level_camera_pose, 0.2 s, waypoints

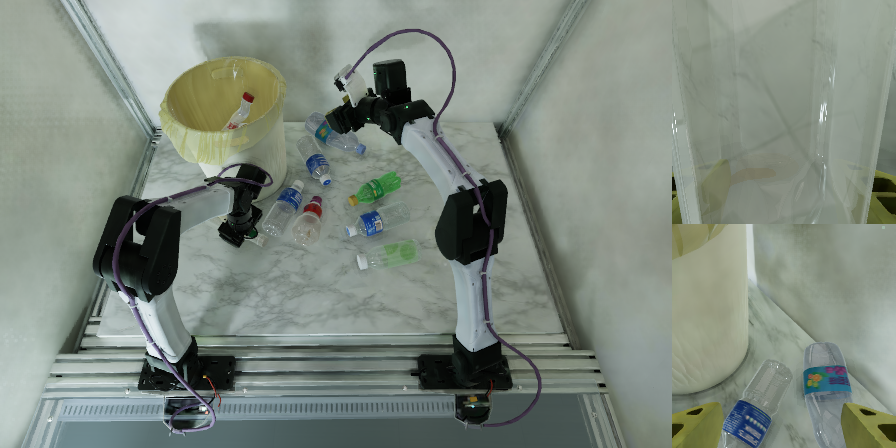R 13 599 677, -65 47 59, 63 -9 77, 60. L -243 828 462, -19 96 20, 48 -9 87, 51. Camera 851, 1 86 51, 100 -1 0
R503650419435547559563491577060 L439707366481596520548491587051

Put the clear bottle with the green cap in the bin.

R512665426436555553558489581060 L438704364481596521549491587011
